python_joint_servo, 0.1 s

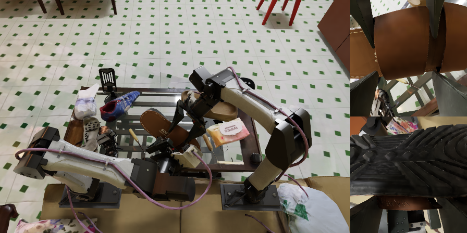R joints 36 95 83 -70 -48 49, 153 -18 326, -36 66 -66, -29 -75 -59, 68. L joints -99 84 63 -46 -71 -22, 113 20 309, 91 -27 -30, -41 -64 -65, 72. Camera -177 0 948, 54 -1 -84, 1 -100 2
right.servo_j([0.635, 1.652, 1.456, -1.226, -0.843, 0.860])
right.gripper.move(0.068)
left.servo_j([-1.722, 1.467, 1.102, -0.795, -1.235, -0.392])
left.gripper.move(0.072)

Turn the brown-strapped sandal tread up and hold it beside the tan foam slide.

right.servo_j([0.626, 1.679, 1.513, -1.246, -0.816, 0.839])
right.gripper.move(0.027)
left.servo_j([-1.844, 1.419, 1.099, -0.908, -1.292, -0.504])
